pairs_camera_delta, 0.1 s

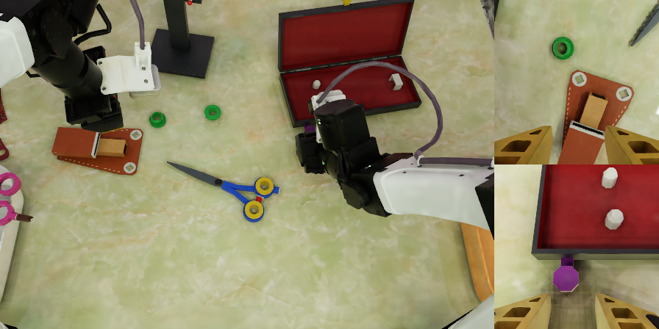R 125 -45 787, -15 -31 94, 98 -17 10, 30. L -209 -88 676, 14 26 96, 22 93 -28, 36. Camera 707, 4 -42 -91

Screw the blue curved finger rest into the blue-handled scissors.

R: position x=-7 y=-11 z=+8 rotation rx=+0.8 ry=-1.1 rz=+0.0 grip=+1 | L: position x=+0 y=+0 z=+0 grip=-1
